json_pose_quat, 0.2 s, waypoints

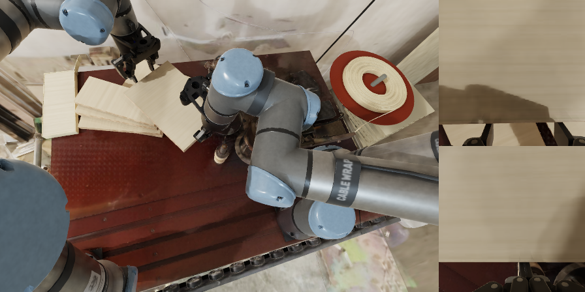R 314 -93 187, 10 7 -99, 55 -84 0, 0. L 559 69 179, -10 -7 -99, -55 84 0, 67. Camera 83 -1 748, 30 -19 -93, -24 -96 12
{"right": {"position": [0.314, -0.093, 0.187], "rotation": [0.018, -0.956, -0.287, -0.057], "gripper": 0.000}, "left": {"position": [0.559, 0.069, 0.179], "rotation": [0.060, 0.286, -0.956, 0.017], "gripper": 0.067}}

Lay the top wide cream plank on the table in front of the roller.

{"right": {"position": [0.293, -0.086, 0.189], "rotation": [0.018, -0.961, -0.270, -0.063]}, "left": {"position": [0.535, 0.065, 0.180], "rotation": [0.063, 0.269, -0.961, 0.019], "gripper": 0.066}}
